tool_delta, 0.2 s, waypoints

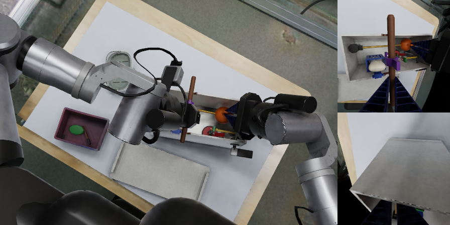R 170 1010 201, -31 90 29, -18 25 -95, 10. L 42 899 168, 36 92 15, 93 -33 -18, 12. Camera 1125, 0 98 20, 100 0 0

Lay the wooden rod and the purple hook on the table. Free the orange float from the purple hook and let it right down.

R504504503499499500494 L502501492500500499492
